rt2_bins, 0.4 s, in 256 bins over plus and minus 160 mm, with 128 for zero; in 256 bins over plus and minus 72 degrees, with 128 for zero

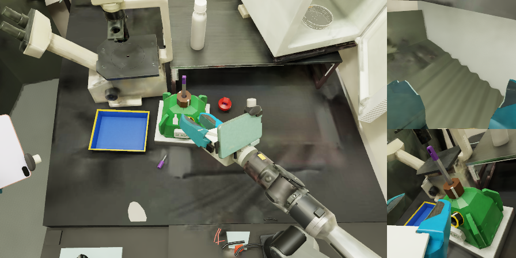R 334 -63 236, 83 47 -30, 33 -85 -40, 49. L 300 474 170, 48 30 -82, -84 -12 -54, 25. Camera -2 10 846, 45 -10 -89, -12 -99 5

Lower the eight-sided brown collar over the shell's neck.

0 159 126 107 104 114 142 158 128 128 128 128 128 128 206
